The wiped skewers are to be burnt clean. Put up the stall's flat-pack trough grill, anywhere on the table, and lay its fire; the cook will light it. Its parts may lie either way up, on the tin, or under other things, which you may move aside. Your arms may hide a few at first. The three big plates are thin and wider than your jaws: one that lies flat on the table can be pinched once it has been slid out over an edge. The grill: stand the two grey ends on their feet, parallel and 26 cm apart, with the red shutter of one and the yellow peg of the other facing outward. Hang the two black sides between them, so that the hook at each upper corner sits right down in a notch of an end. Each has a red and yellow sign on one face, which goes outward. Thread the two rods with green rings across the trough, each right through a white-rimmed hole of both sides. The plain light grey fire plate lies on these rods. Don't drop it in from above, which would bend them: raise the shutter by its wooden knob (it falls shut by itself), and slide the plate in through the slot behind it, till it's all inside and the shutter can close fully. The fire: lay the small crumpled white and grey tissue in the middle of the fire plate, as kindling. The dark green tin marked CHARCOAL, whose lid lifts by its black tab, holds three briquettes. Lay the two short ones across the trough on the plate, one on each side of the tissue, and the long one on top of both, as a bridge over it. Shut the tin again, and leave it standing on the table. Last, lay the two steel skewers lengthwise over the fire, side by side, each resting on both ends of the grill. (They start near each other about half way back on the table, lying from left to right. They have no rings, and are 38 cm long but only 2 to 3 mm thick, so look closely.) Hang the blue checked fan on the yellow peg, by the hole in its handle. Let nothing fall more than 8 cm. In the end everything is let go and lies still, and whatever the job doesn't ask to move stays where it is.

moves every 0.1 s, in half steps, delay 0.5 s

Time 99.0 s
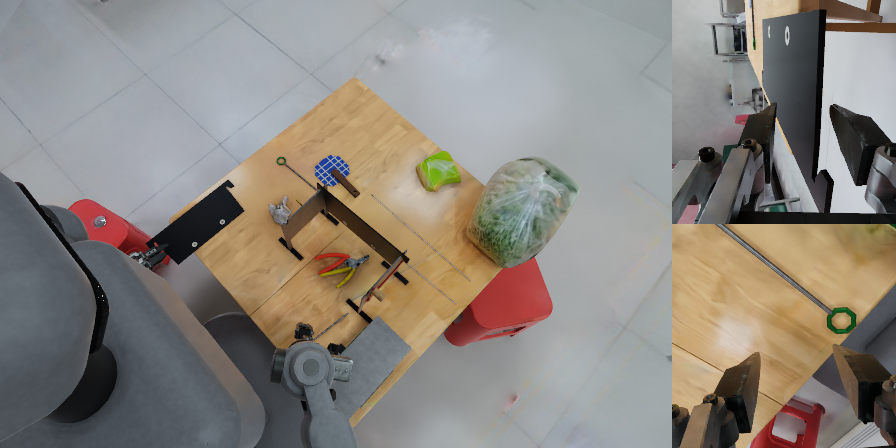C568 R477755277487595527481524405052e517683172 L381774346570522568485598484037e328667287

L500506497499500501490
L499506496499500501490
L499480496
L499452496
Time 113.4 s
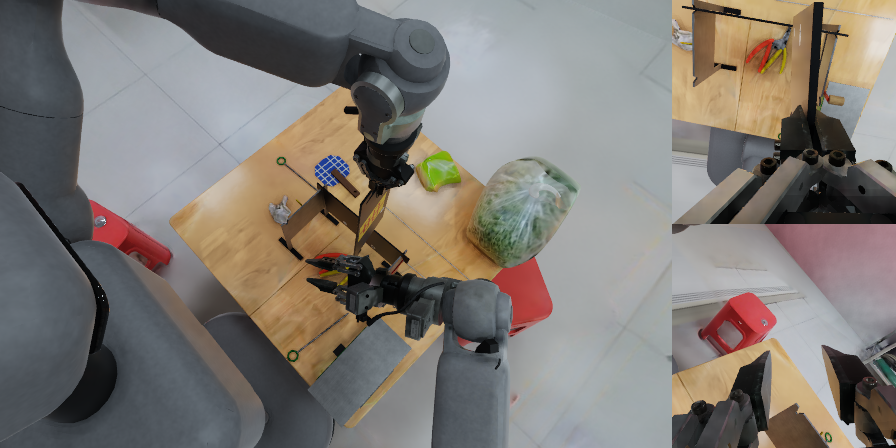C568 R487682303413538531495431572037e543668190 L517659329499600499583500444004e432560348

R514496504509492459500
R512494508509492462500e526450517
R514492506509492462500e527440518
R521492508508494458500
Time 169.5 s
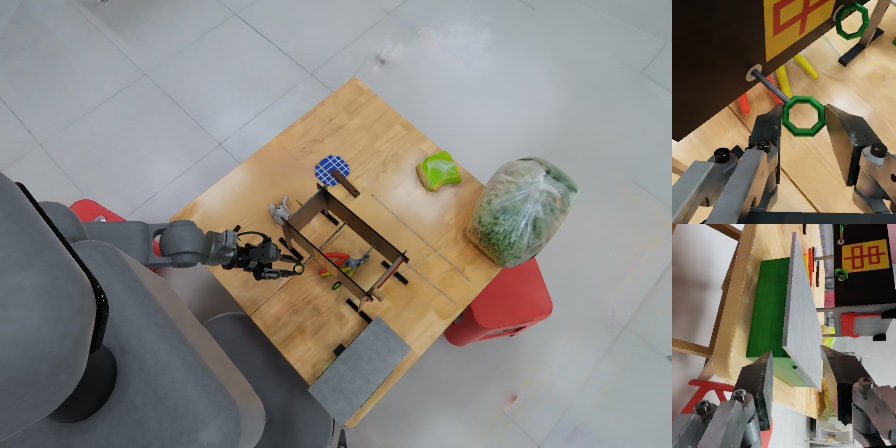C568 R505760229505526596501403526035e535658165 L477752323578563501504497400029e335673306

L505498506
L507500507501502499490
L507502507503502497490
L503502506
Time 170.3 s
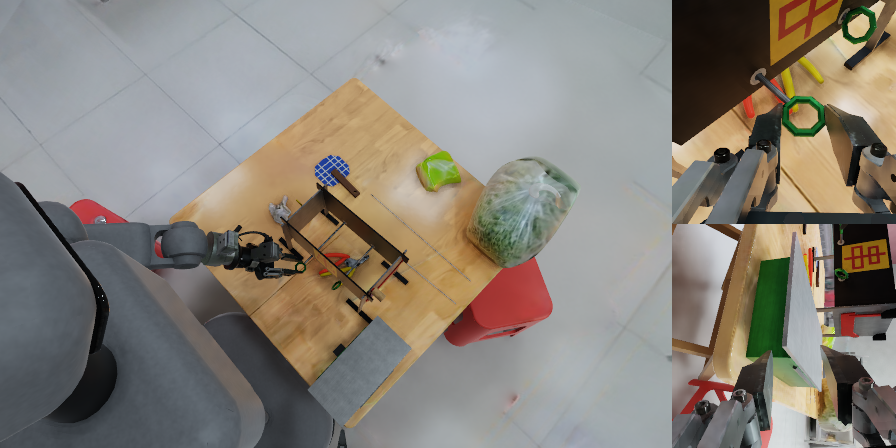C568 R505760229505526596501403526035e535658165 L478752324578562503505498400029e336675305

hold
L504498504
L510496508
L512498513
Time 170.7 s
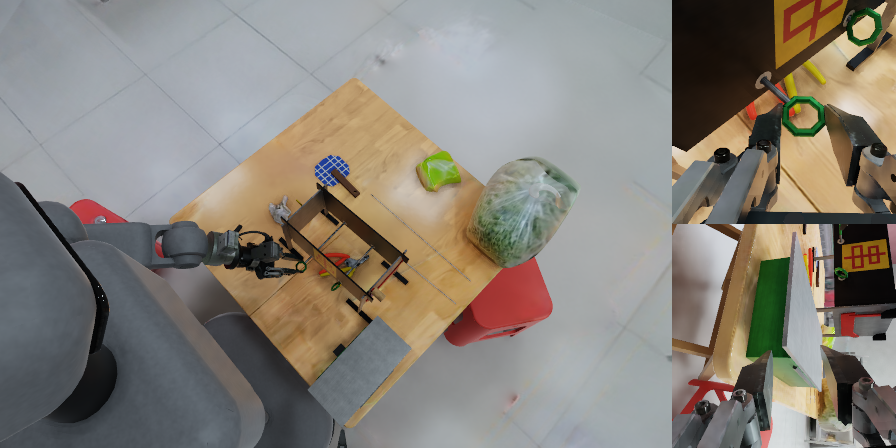C568 R505760229505526596501403526035e535658165 L479753324579562503505499400029e336675306

L512500513
L509500510
L507502507
L505504506
L506504503
L506502500
L503500497
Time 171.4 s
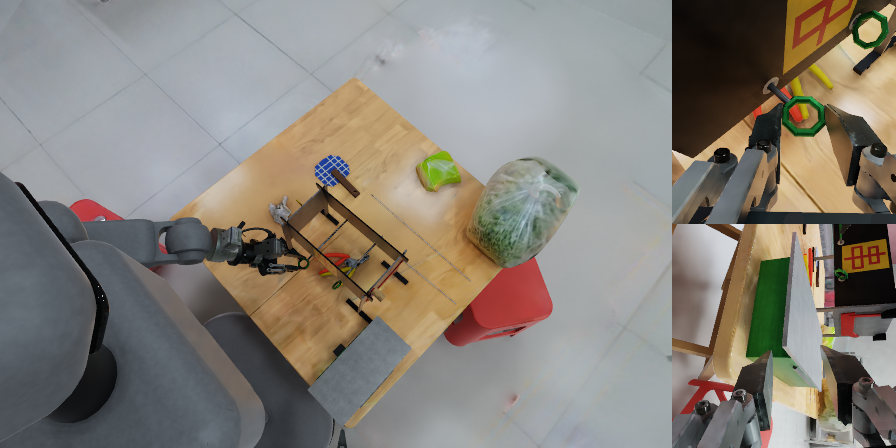C568 R505760229505526596501403526035e535658165 L480752327579561503504499400029e337676307

L502498496
L500498497
L499500499
L499500499500500500514
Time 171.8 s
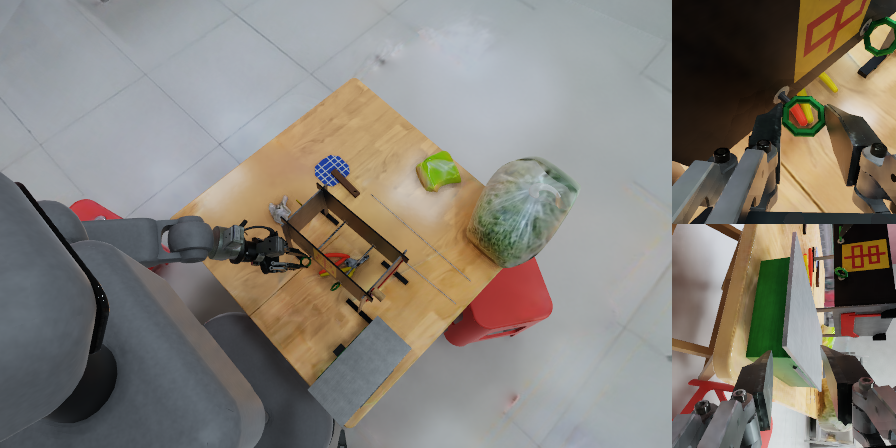C568 R505760229505526596501403526035e535658165 L482753328579561503504499400029e338677307

L499500499500500500510
L499500499500500500508
hold
hold
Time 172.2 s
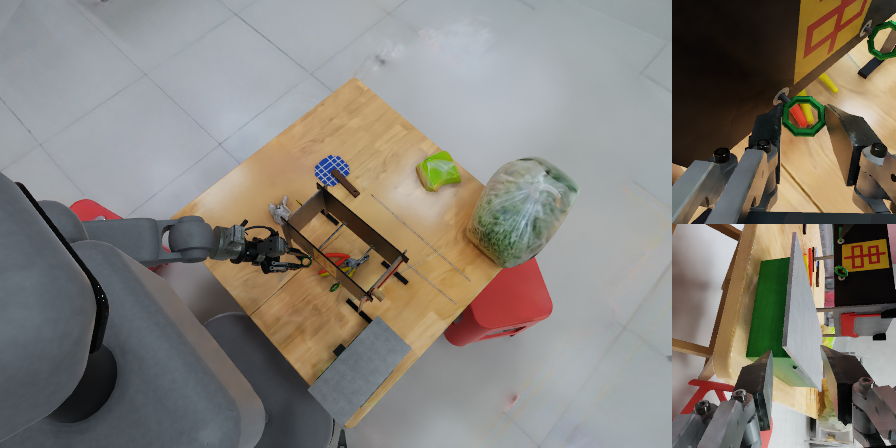C568 R505760229505526596501403526035e535658165 L482753328579561503505499400029e338677307

hold
hold
hold
hold
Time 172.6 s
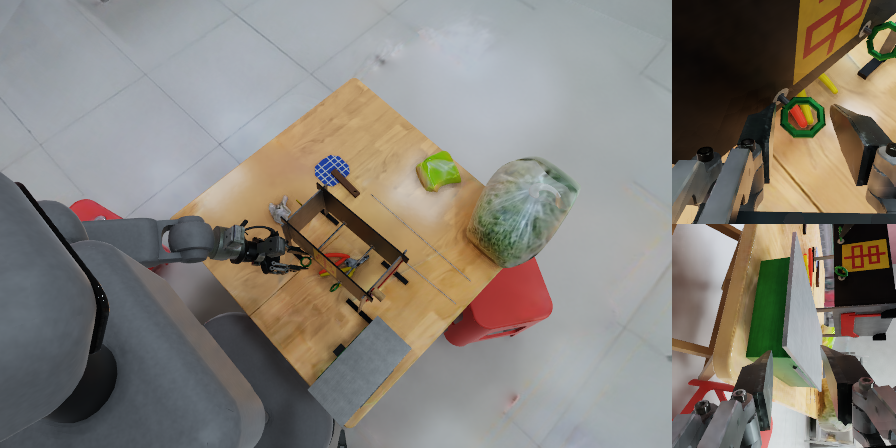C568 R505760229505526596501403526035e535658165 L482753328579561503504499400037e338677307

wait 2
R503506521
R503512543
R503510560
R502508562e496506498
R504504540503498500465e493502493
R506500513501500501465
R503502497500500500475
R503504497497502500489
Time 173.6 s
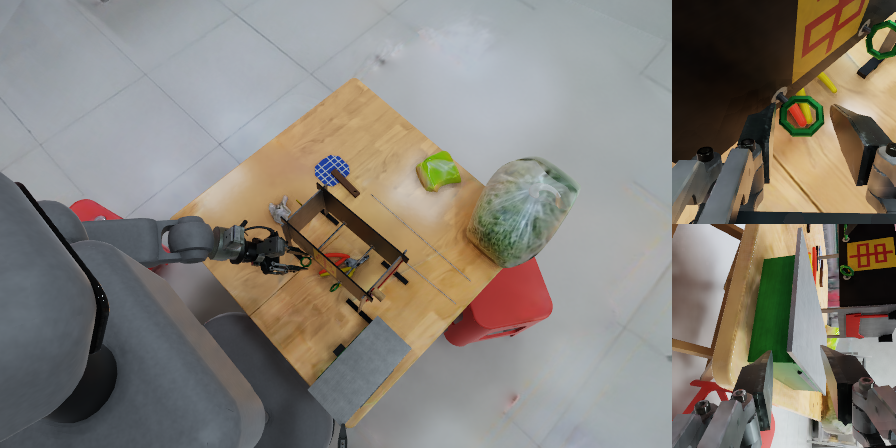C568 R505762233505527596501404527035e536659166 L482753327579561503505499400037e338677307

R503506497497502500489
R503506497497500500489
R503486497
R503464497
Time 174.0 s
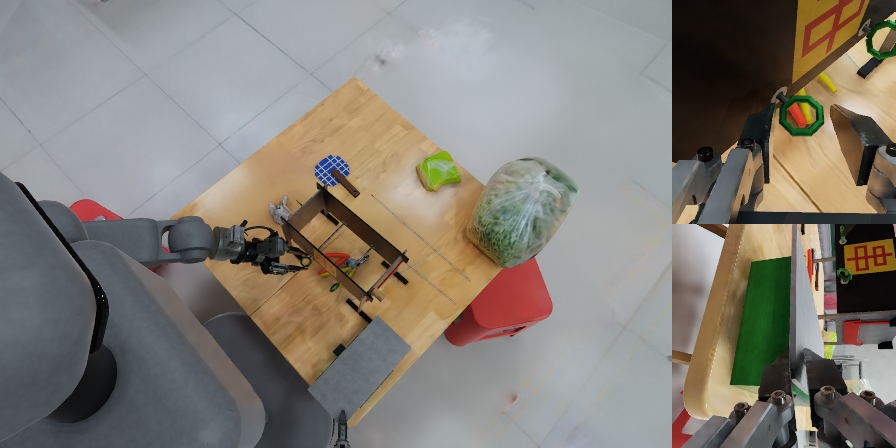C568 R505762240504525597501403525012e535660166 L482753327579561503505499400037e338677307

R501448499
R499444501501500499490
R497444500500500500492e499450469
R497446500501500501494e497448467
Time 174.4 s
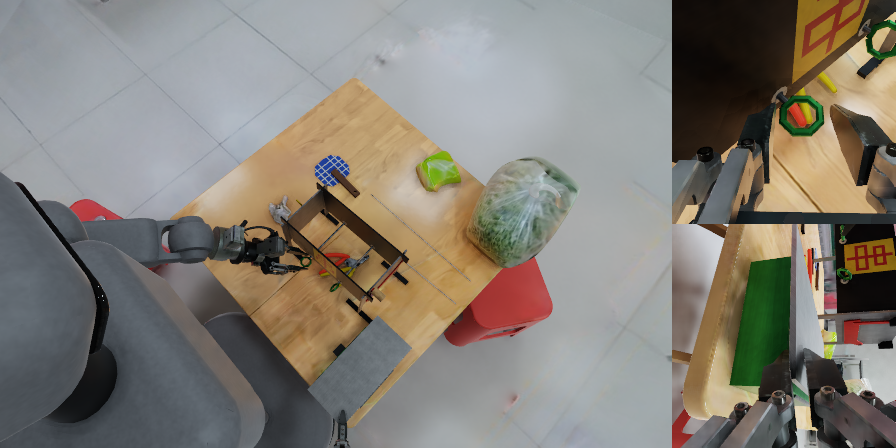C568 R505762240504526597501403526011e535659165 L482753327579561503505499400037e338677307

R499464499501502501496
R499484501
R497488506
R497490506
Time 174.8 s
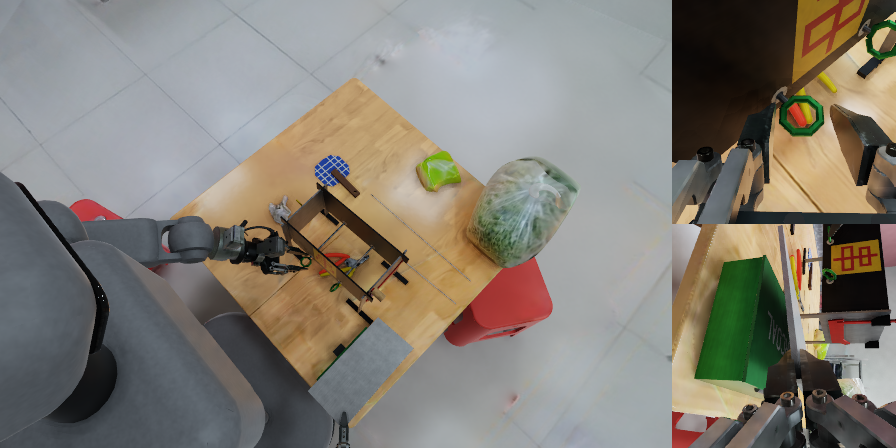C568 R506753239504526596500404526006e537651162 L482753327579561503505499400037e338677307

R497490506
R497490506
R497490506
R498492504
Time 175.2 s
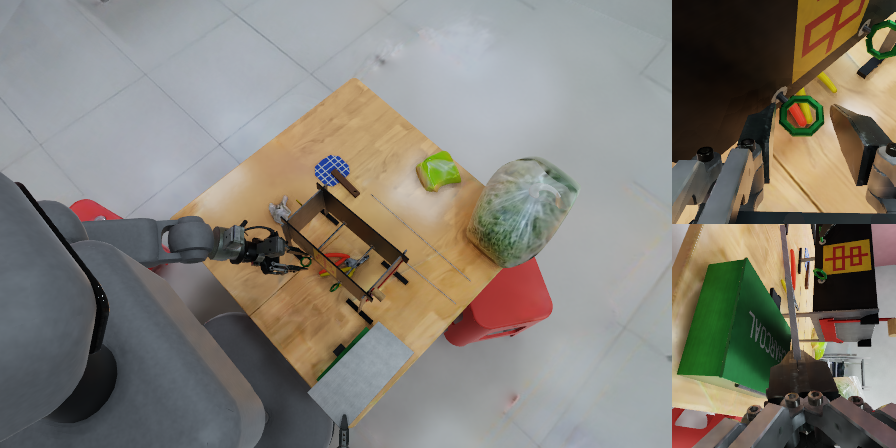C568 R506749239505528596501404528004e537645158 L482753327579561503505499400037e338677307

R500496503
hold
hold
hold
R506472503500502506497 L476476497
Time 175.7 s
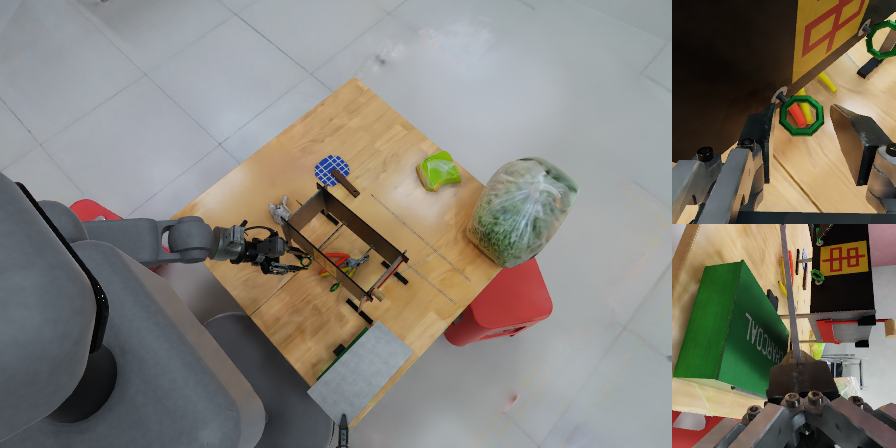C568 R506748239505527596501404527004e537645158 L482753327579561503505499400037e338677307

R511446503498506513497 L452450497
R522442504496512522497 L471414491504504499500
R527454506494514532497 L502392487507508499500
R529458509494516535497 L523376484507510496500
R533456510494516535497 L528376483510510496500
R532454512495516534497 L543412472519518497500
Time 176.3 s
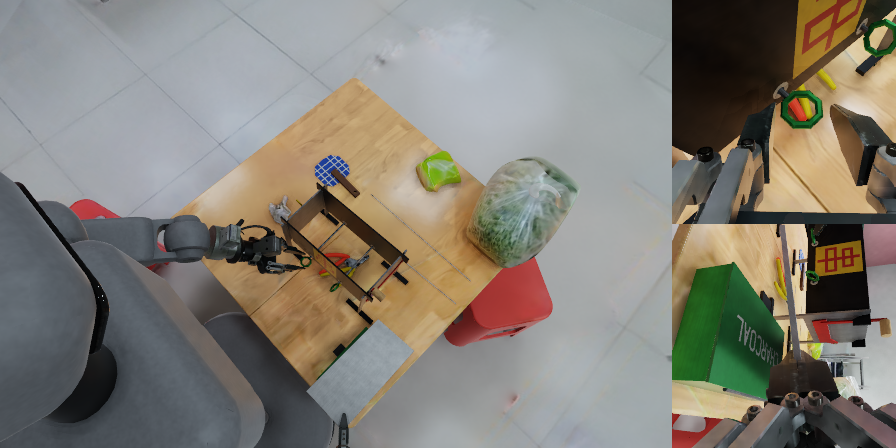C568 R506744239505527596504404527004e537642157 L478750328579562503505499400037e336674308

R533454510494516532497 L560446462524524494500
R532454509493516534497 L563472457526526496500
R533454510495516534497 L563480454527528497500
R532452512495514534497 L560486456524526497500
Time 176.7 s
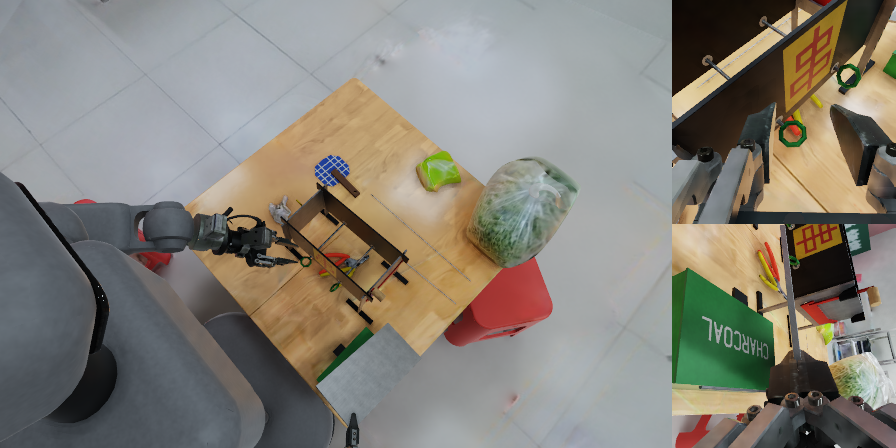C568 R511736240508533594529409529004e537628154 L477730326578562502500504400037e331666312

R532454512495514534497 L553490460520522495500
R535452512495516534497 L540498470516516497500
R532454512494514532497 L532500476513514499500
R529452511496514531497 L529502479511512501500
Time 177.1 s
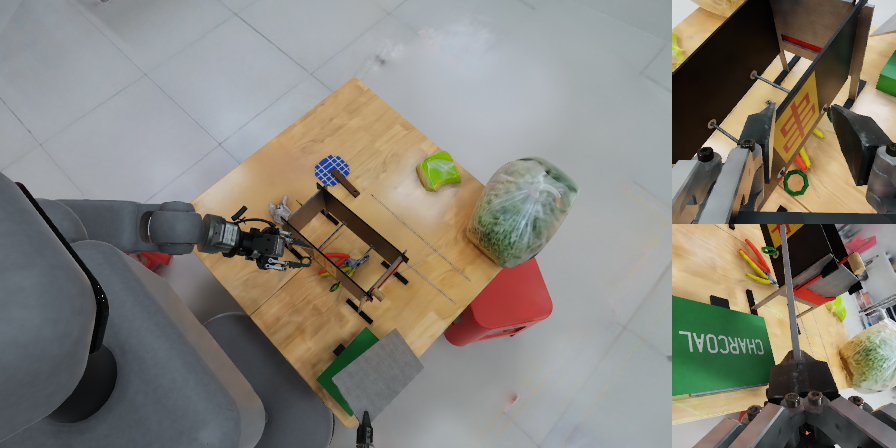C568 R517728241509540591554421529004e535613150 L488721320579561501484523404037e337670320

R530450513497514532497e477434507 L529500482511512501500e534526505
R529452511495514534497e478436512 L527502479510512499500
R526454508495512534497 L525500483510510499500
R525454510495512534497 L525502480511512501500
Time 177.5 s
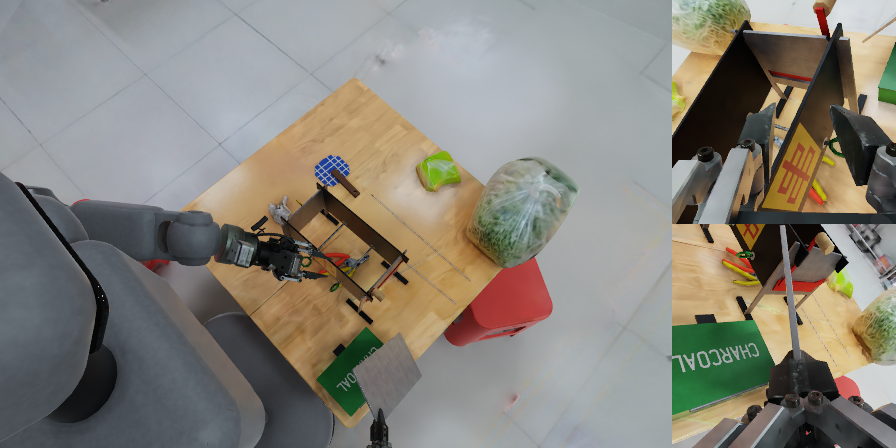C568 R523721242508547588576440525004e529599148 L497718313581559499472537412037e346677326

R526454511494514532497 L529500479513514499500
R526454511494512532497 L529500479511512498500e533526495
R525454510495512534497 L526502482510510499500e528528486
R531462507498512534497e475480496 L525502480508510500500
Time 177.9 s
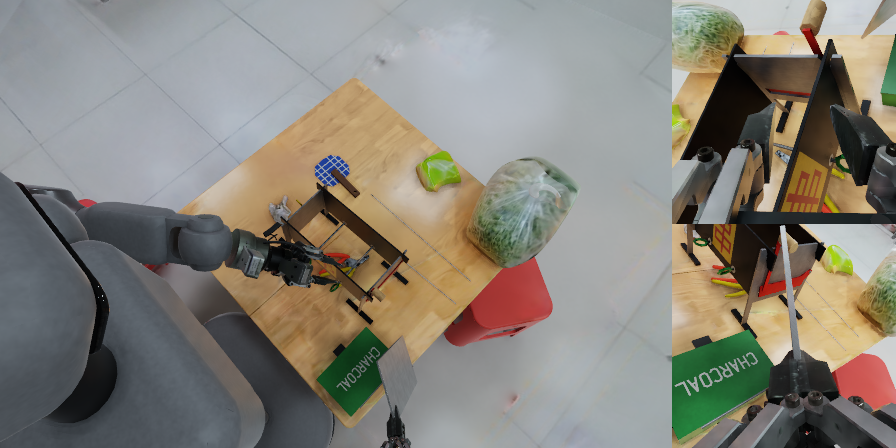C568 R530712243506552585591462517004e524586149 L502718310581559498465545418037e353682328

R537474505500510533497e480502483 L528500480511512501500
R551486505507510532497 L528500480513512499500
R555502504511510533497 L528500480513512499500e533524486
R551516503511510533497 L525502480511512501500e530528476
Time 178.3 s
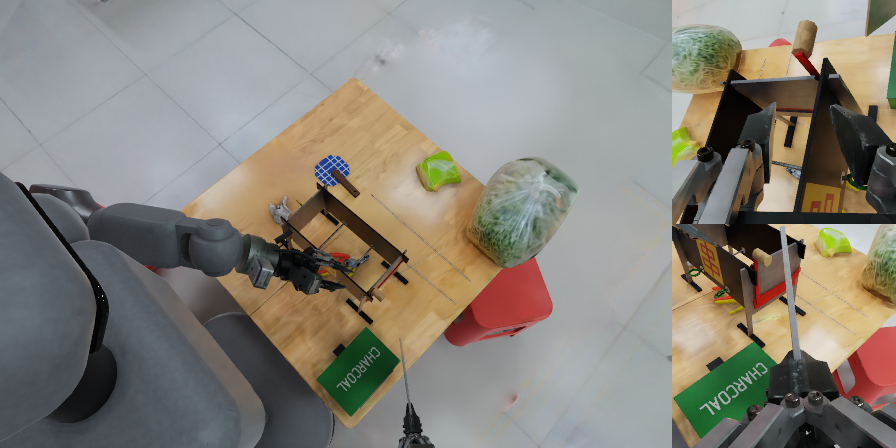C568 R535704245502557582599487507004e520576152 L508718307581558496459552425037e359685330

R548522503510508534497 L526502482507510499500
R544526507511508536497 L530508486508510500495
R545528508512510535497 L536514483508510500495
R541530509512510535497 L540520488506506500493e536532462
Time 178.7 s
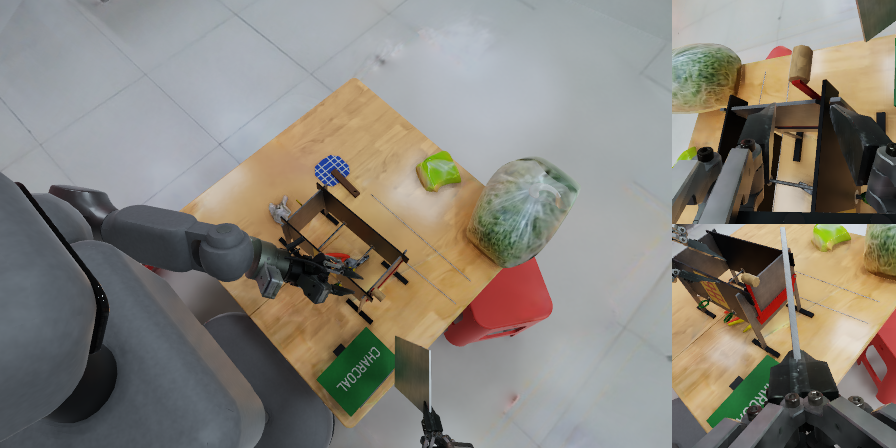C568 R542701246494556583599513498004e519577151 L513717303581559495454559434037e366689331

R536532510510510534497 L539530492e530536446
R535536515511510536497 L530530494
R533536516512510535497 L524526497
R529540517512510535497 L514514498500500500493e509514468
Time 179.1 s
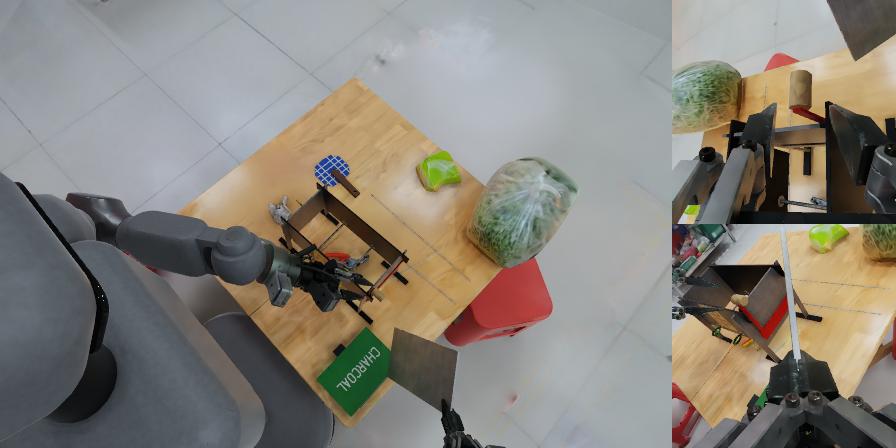C568 R551705247487547587592539493004e526590149 L519718300581559494449563442035e372693328

R526542517512510535497 L506506497500500500493e500514465
R522538518510508532497 L499506499499500501495
R519536515508508527497
R515524514509506522497 L514484512e516510482
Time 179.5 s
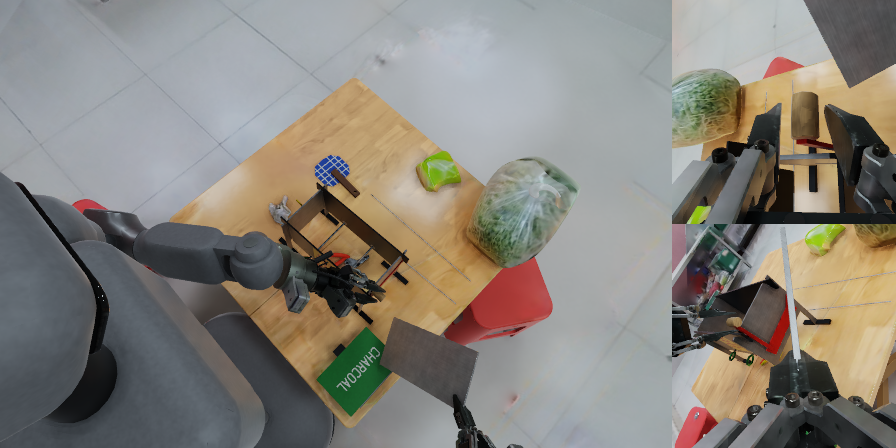C568 R557712249482537591578562490004e533606150 L525722299581559493448564443030e378698322

R508520512508506517497 L524464524e535514485
R508522512508506517497 L531456531
R506526513509506519497 L528460528
R506528513507506520497 L528466528
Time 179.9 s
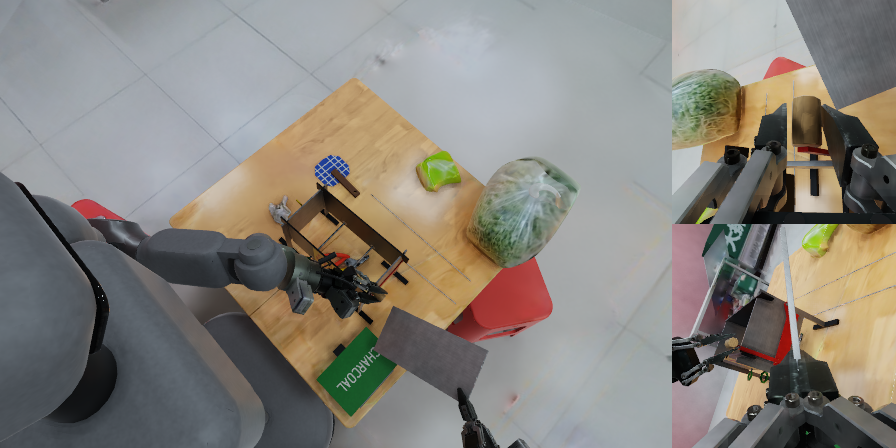C568 R562721252481527594560579489004e537622152 L527723299581559494449565444023e380700317

R506526513507504520497 L530470530e540508496
R506524513508504517497 L534472534e543508494
R508522515509506516497 L534476534
R506524516509506519497 L532478536
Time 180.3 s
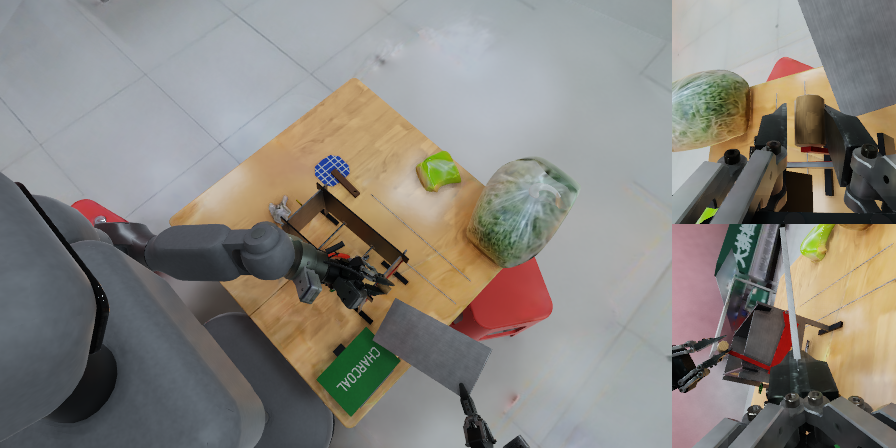C568 R564725254482522596551586490004e538630154 L530718302580559493448564444023e384701316

R505530517509506522497 L531482534
R503528516506506519497 L532486533
R504522513508506515497 L532488533
R505530517509506519497 L536492537
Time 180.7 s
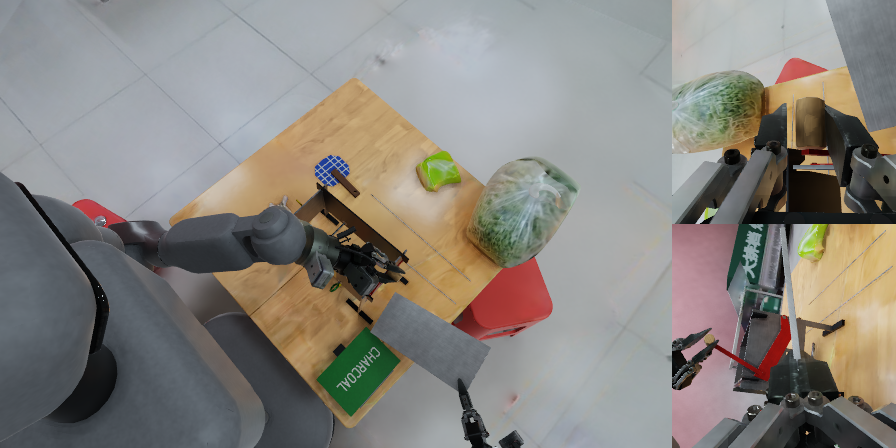C568 R565732257483516597537593491004e538642159 L536712308580559493448564444023e392702317

R502544523510508526497 L542492543
R500546524509508525497e477578540 L533496537
R502542523509506522497e475572538 L525498528
R506528516509506516497 L514502512
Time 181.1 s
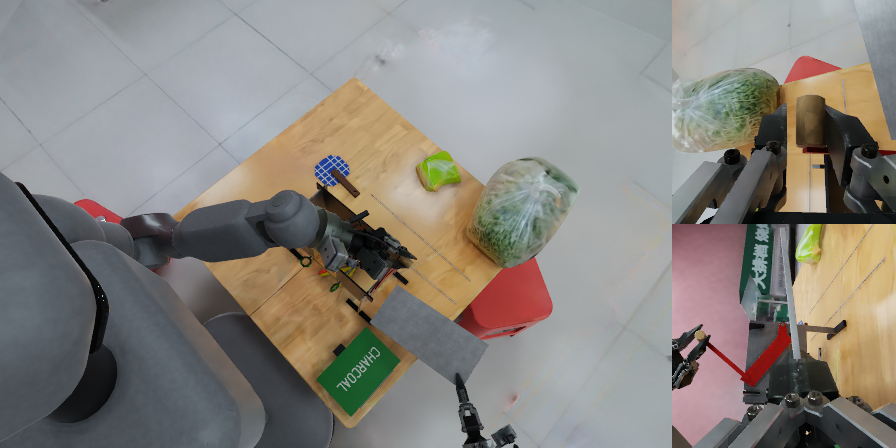C568 R566739260485510598524597494004e538652163 L542708315581559493448565444023e399702321

R506518513507506510497 L505502506e500492518
R507502507504504504497 Le496494517
R506492503
R506488503
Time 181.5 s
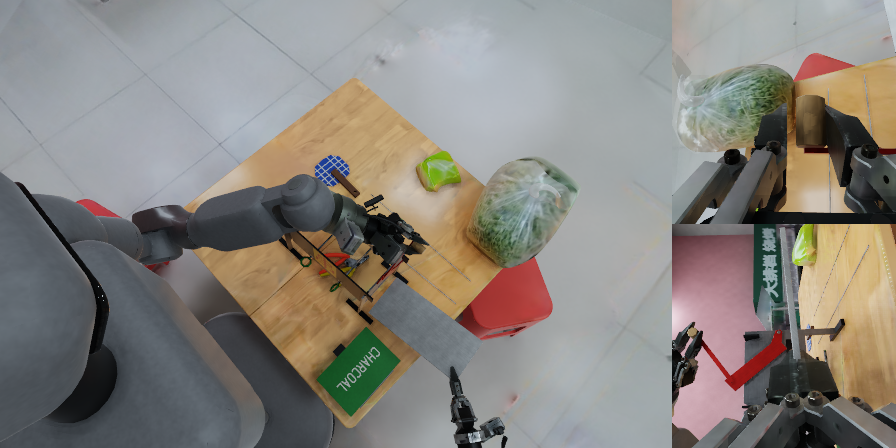C568 R565748264488504599508600497004e535664170 L549707322581559494449565444023e406700324

R506488503
R504488502
R506488500
R504492502
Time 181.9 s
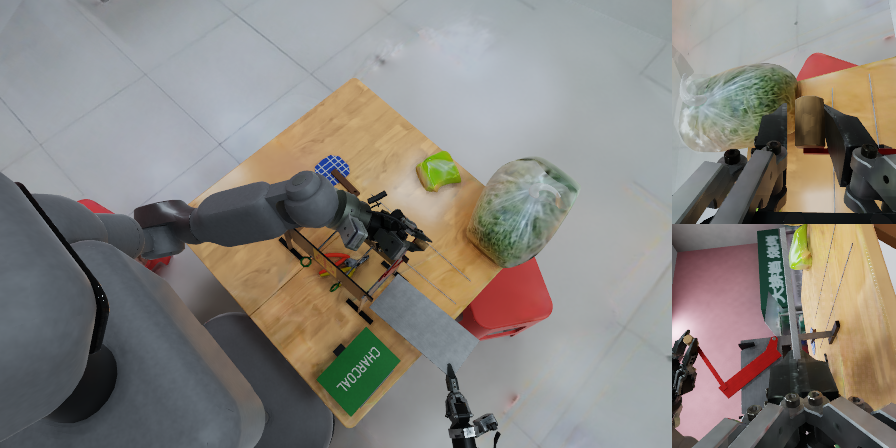C568 R565752266490502600501600498004e533671174 L550707323581559493449565444023e407699326

R503496500
hold
hold
hold
hold
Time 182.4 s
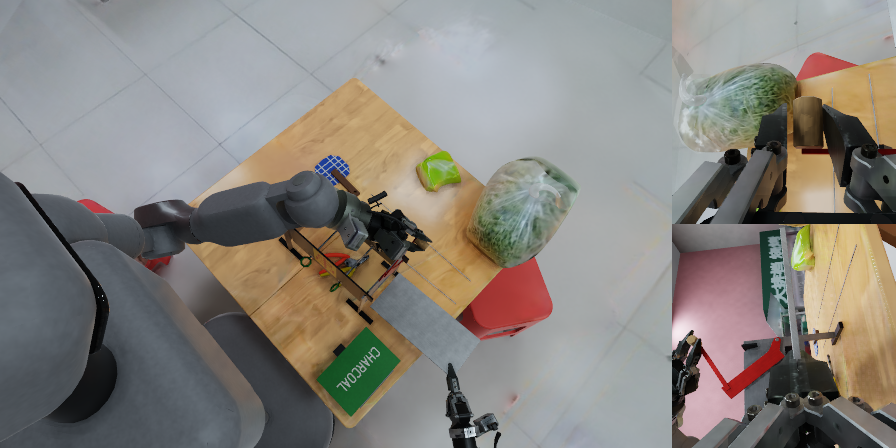C568 R566751266491501600501600499004e533671174 L550707323581559493448565444023e407699326

R504498510500496500497
R509498519500490500497
R507498520500492500497
R503500516500496500497
R492504510
R490504509
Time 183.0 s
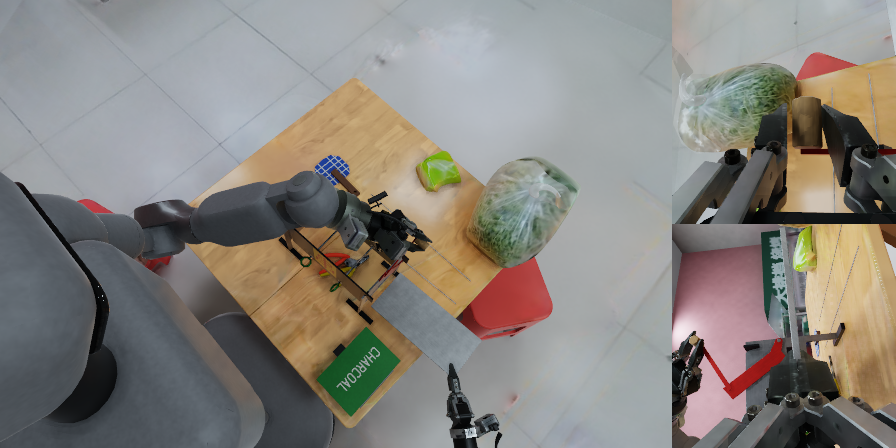C568 R566751266491500600501600500004e533671174 L550707323581559493448565444023e407699326

R491502508
R494502508
R497502506
R498502507
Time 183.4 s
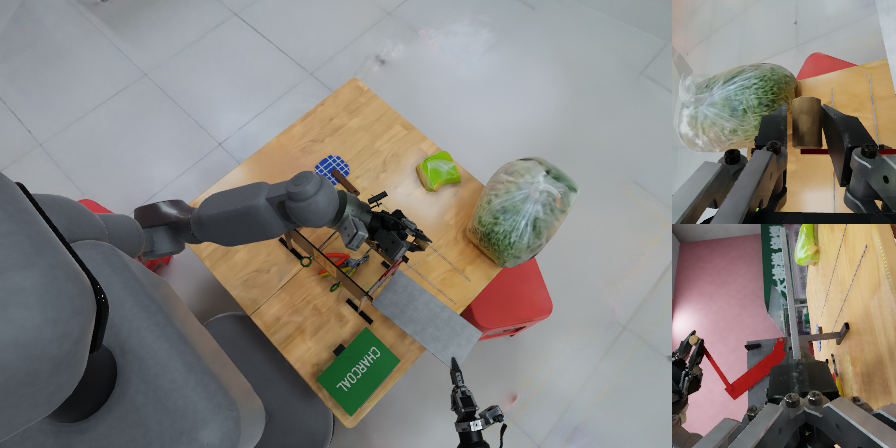C568 R567750269486500599501600500004e534672178 L550707323581559493448565444023e407699326

R495500510
R494500511
R492498510
R491500508
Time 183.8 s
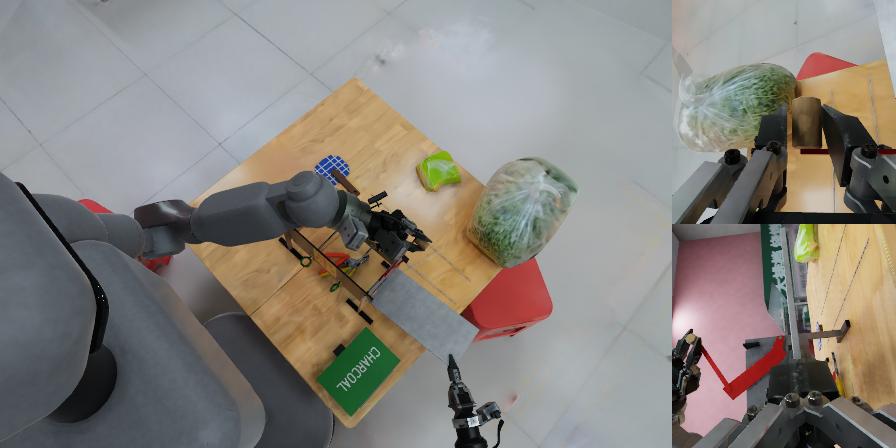C568 R566750271486500599500600500004e534672178 L550707323581559493448565444023e407699326

R486500505500502500497
R480500502499504499497
R477500502500506500497
R477500502
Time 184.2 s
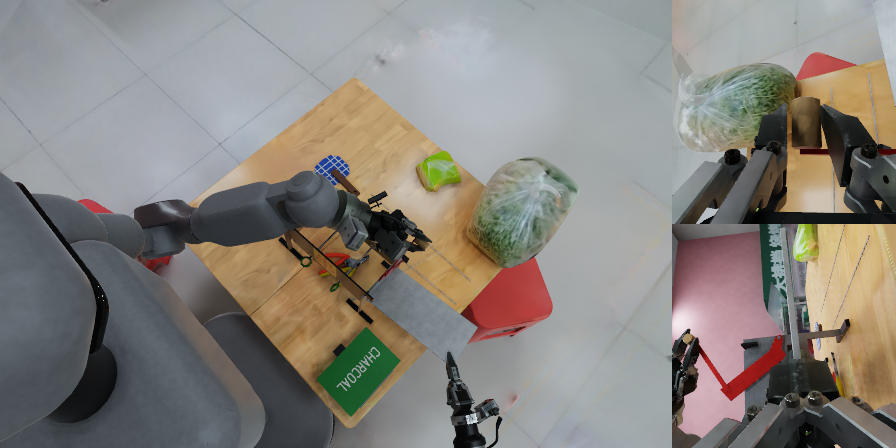C568 R565751272486500599501600500004e534672178 L550707323581559493448565444023e407699326

R479500500500504500497
R483502499
R482502498500502500497
R483502499500504500497
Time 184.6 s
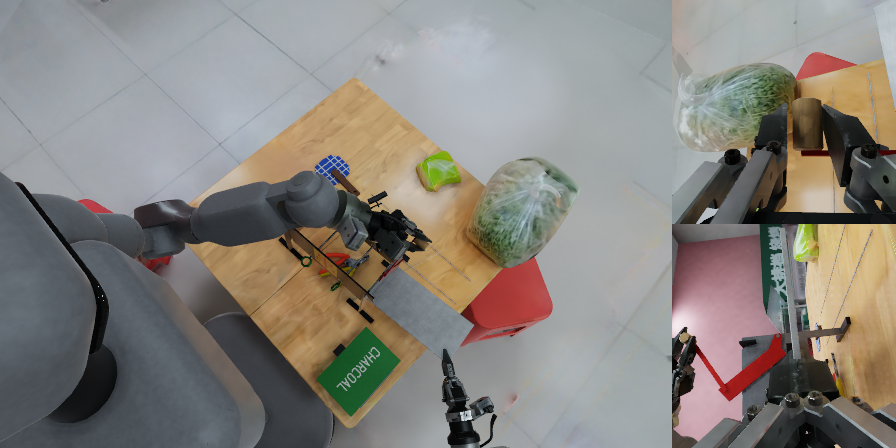C568 R563751274488500599501600500004e534671176 L550707323581559493448565444023e407699326

R486502499
R490502498
hold
hold
